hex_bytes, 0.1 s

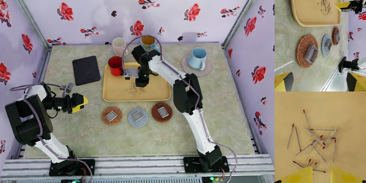R 14 902 584, -22 97 7, 5 -6 100, 21. L -255 838 421, 86 47 21, 49 -87 -5, 67. Camera 955, 0 86 51, 100 0 0

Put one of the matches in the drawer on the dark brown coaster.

7F881782780A80481DCED80080080080080080045E
